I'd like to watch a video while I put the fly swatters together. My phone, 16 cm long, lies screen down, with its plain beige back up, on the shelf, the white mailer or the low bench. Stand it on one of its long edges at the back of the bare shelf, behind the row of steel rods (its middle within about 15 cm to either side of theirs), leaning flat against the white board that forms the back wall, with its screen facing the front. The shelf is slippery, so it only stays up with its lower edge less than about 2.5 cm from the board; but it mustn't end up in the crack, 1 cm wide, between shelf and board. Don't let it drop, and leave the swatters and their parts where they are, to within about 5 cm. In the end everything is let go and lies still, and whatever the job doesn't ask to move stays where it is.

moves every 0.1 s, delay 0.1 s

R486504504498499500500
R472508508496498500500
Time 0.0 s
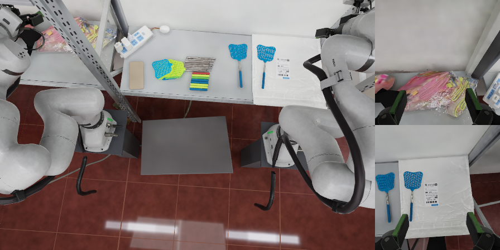C577 R648724395504589545600501490090e622677249 L347722420507554584600499492091e383688258

R470508509496497500500
R463510511495497500500
R460510513495497501500
R455510515495497501500
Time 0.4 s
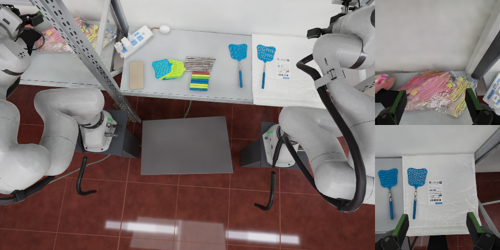C577 R640728397503591542600499494090e624675251 L347722420507554584600499492091e383688258

R463506514496498501500
R462505515496498501500
R460506516496498501500
R455507517496498501500
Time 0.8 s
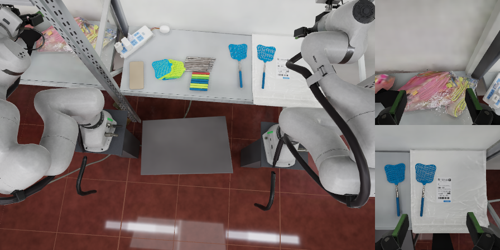C577 R628732400502593536600499498090e625670256 L347722420507554584600499492091e383688258

R463506515496498501500
R462507516496498501500
R459507516496498501500
R453508517496498501500
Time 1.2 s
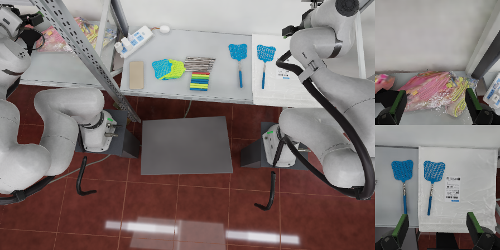C577 R619735402501595533600498501090e626666261 L347722420507554584600499492091e383688258

R461506514497498501500
R460507514497498501500
R458508514497498501500
R452510514497498501500
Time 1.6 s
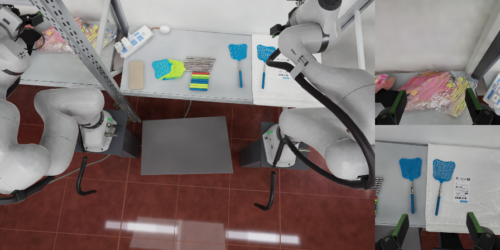C577 R608738405501596529600498504090e626661269 L347722420507554584600499492091e383688258

R460508512
R459508512497499501500
R457509512497499502500
R452510512497499502500
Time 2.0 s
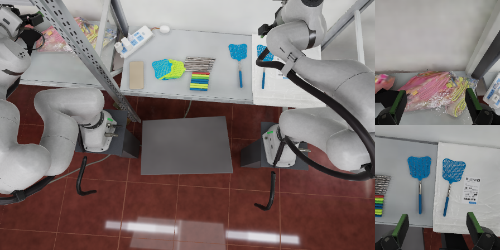C577 R596742407501597525600497507090e625657277 L347722420507554584600499492091e383688258

R459508511
R458509510498499502500
R456510510
R451511509498499502500
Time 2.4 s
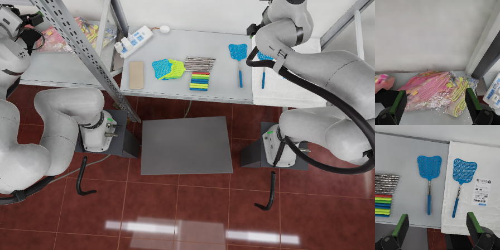C577 R586745409500597523600497509090e624655283 L347722420507554584600499492091e383688258

R459509508
R458509508498499502500
R456510508
R451512508499499501500
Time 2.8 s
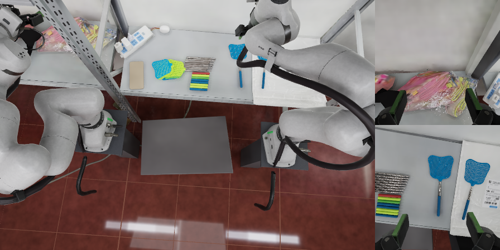C577 R573749410499598521599498511090e621653292 L347722420507554584600499492091e383688258

R460510507
R459510507
R458511507
R454512507500499500500
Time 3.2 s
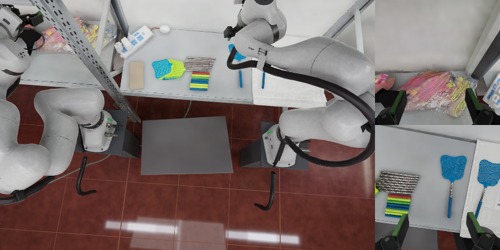C577 R561753411499598520599499512090e619652300 L347722420507554584600499492091e383688258

R462510507
R461511507
R459511507501500501500
R453513505
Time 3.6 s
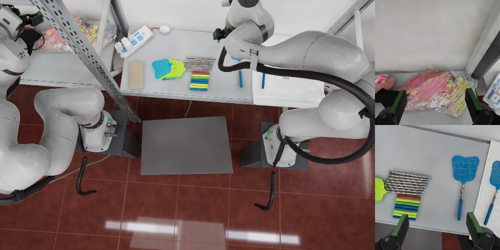C577 R550757411499598520599498514090e617652308 L347722420507554584600499492091e383688258

R461510505
R460511504502500501500
R459512504
R453514502503500501500
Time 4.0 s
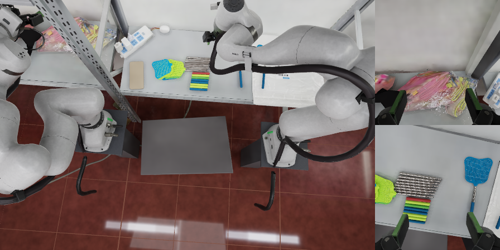C577 R541760410499598521599498515090e615652315 L347722420507554584600499492091e383688258

R461511502
R459512501
R457512501502501502500
R452514499503501502500
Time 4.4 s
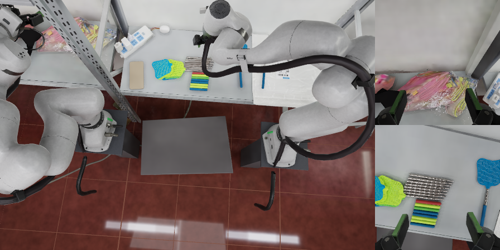C577 R530765410499597523599498515090e613654324 L347722420507554584600499492091e383688258

R459512499502501502500
R458513498502501502500
R457513498503502502500
R453515497504502502500
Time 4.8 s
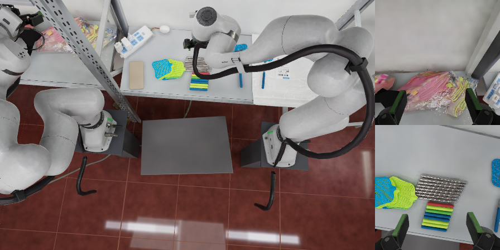C577 R519769408498597525599498515090e610657332 L347722420507554584600499492091e383688258

R462512498503502502500
R462513498504502501500
R462514499505502501500
R457515497506503501500
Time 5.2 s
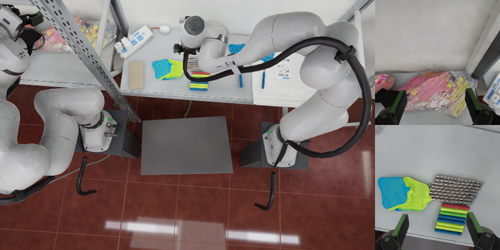C577 R507773405496596528599499515090e606661339 L347722420507554584600499492091e383688258

R465512497504503500500
R465513497505503500500
R463513498506503500500
R459515497507503500500
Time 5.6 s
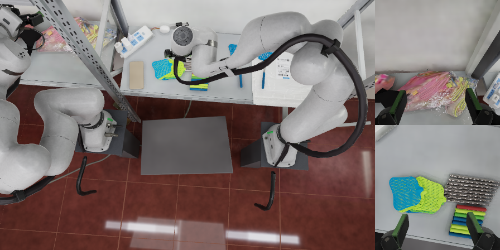C577 R496778402495595532599500514090e599665344 L347722420507554584600499492091e383688258

R467512498505503499500
R465513497506503499500
R463513498506503500500
R458515497507503500500
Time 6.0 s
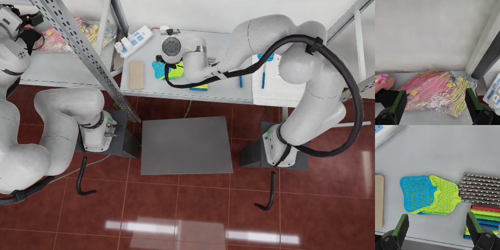C577 R486783399495593536599500513090e592670347 L347722420507554584600499492091e383688258

R465512499506503500500
R464513498507503500500
R461513499507503500500
R457514497508503500500
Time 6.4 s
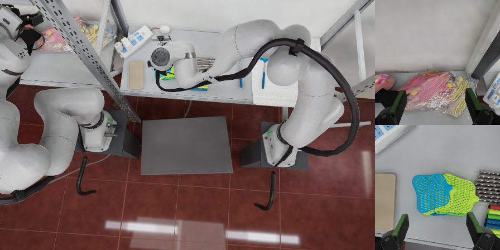C577 R476787396495591540599500512090e584677347 L347722420507554584600499492091e383688258

R465511499507503500500
R463513498507503500500
R461513499507504500500
R456514498508504501500
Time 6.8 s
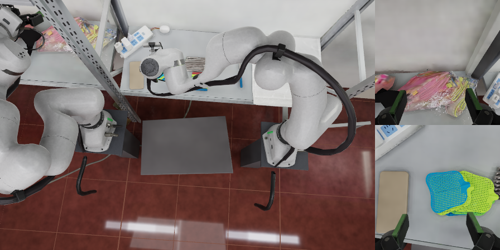C577 R465792392495589545599500511090e574685346 L347722420507554584600499492091e383688258

R463511499507503501500
R462513498507503501500
R464512499507503500500
R464510500507503500500
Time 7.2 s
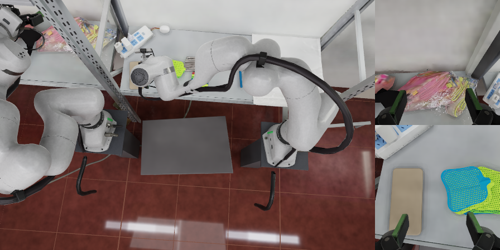C577 R455797389495587549600500510090e567693344 L347722420507554584600499492091e383688258

R466509500507503501500
R473506502506503501500
R478504504505503501500
R481502505505502500500
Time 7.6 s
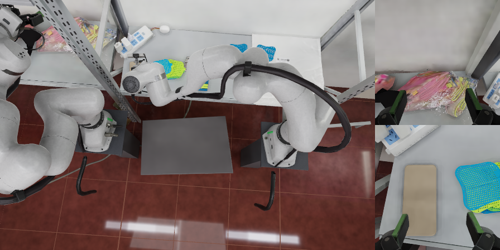C577 R447800387495585552600500509090e561701341 L347722420507554584600499492091e383688258

R484501505505502500500
R485500504505502500500
R487500504505502500500
R487499504504501500500
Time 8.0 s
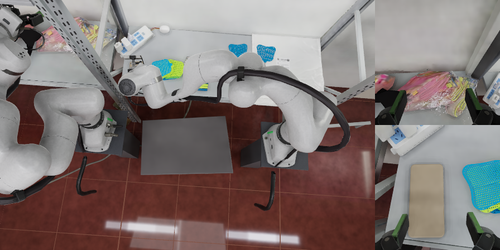C577 R443802387496584554600500508090e558706340 L347722420507554584600499492091e383688258

R488499504504501500500
R489499504504501500500
R492498504504501499500
R495497505504501499500
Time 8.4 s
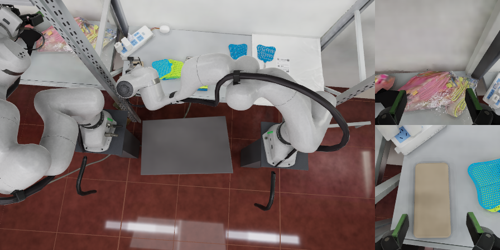C577 R440803386495584554600501507090e556710338 L347722420507554584600499492091e383688258

R497495505504501499500
R498495506503500499500
R499494506503500499500
R499495505503500499500
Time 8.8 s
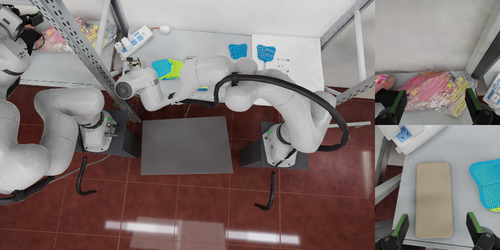C577 R440804386495583555600501507090e555711338 L347722420507554584600499492091e383688258

R499495505503500499500
R499495505503500499500
R499495505503500499500
R499495505503500499500
R499496504
R499497502
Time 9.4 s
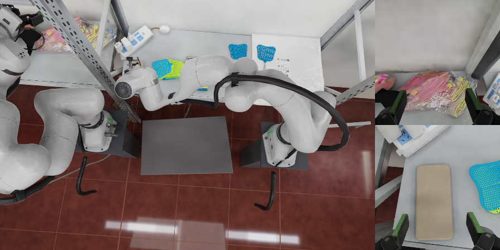C577 R440803387496583556600501506090e555711337 L347722420507554584600499492091e383688258

hold
hold
hold
hold
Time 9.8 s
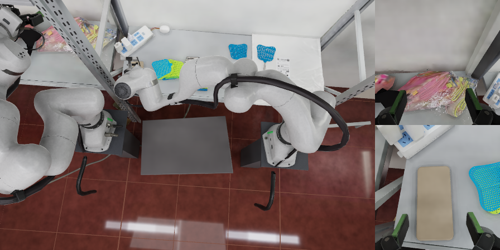C577 R439802387496582557600500506090e555712337 L347722420507554584600499492091e383688258

hold
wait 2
R497510508
R494519515
R493522517
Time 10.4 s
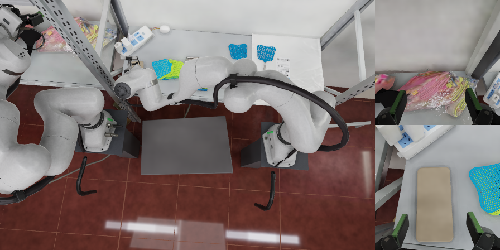C577 R439803389497582557600500507090e554714337 L347722420507554584600499492091e383688258

R493524516
R492522513
R491519510
R491515508
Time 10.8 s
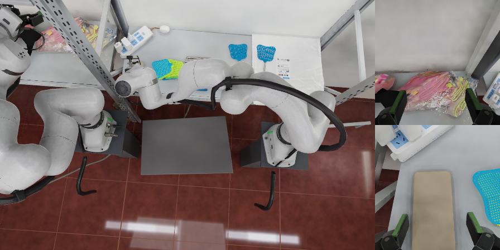C577 R439810394498582558600498506090e553721337 L347722420507554584600499492091e383688258

R492511506
R493510504
R494509504
R494510503
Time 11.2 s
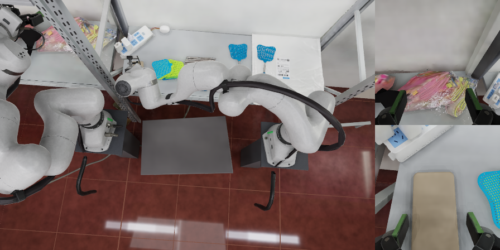C577 R438813395498581558600498506090e552725337 L347722420507554584600499492091e383688258

R495510503
R495510503
R495508502
R495505502
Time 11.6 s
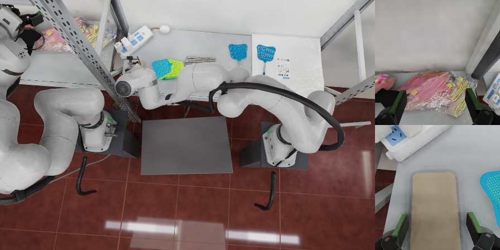C577 R438816396498581558600498506090e552728337 L347722420507554584600499492091e383688258

R495503501
R496502500
R496502500
R496502500
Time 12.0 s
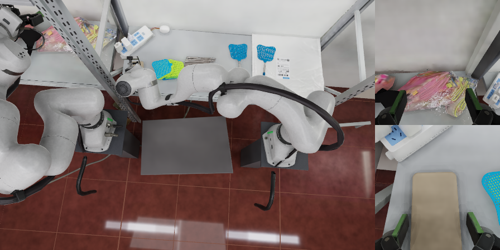C577 R438816396498581558600498506090e552729337 L347722420507554584600499492091e383688258

R496502500
R497502500
R497502500
R497502499
R497502499
R497502499
R497502500
R497502500
R497502500
R498502499
R498502499
R498502499
R498502499
R498502499
R498502499
R498502499
R498502499
R499503499
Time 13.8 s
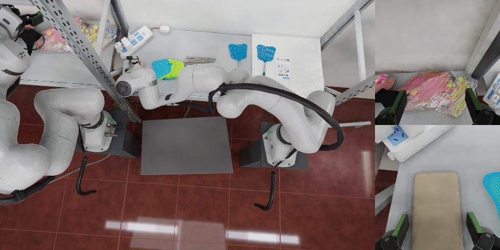C577 R437816396497581558600499507090e552730337 L347722420507554584600499492091e383688258

R500502500
hold
hold
hold
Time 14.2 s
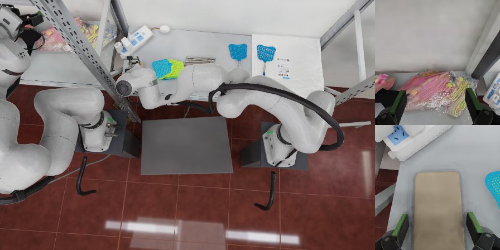C577 R437816396496582558600500507090e552730337 L347722420507554584600499492091e383688258

hold
R501501500499501500460
R501500500500501500460
R501500500500500500460
R500500500500500500460
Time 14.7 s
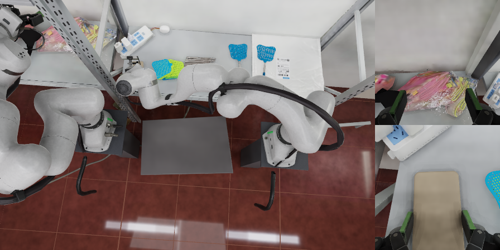C577 R437816396496582557600500506077e552730337 L347722420507554584600499492091e383688258

R500500500500500500460
R500500500500500500460
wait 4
R501488500
R503476500
R503476500
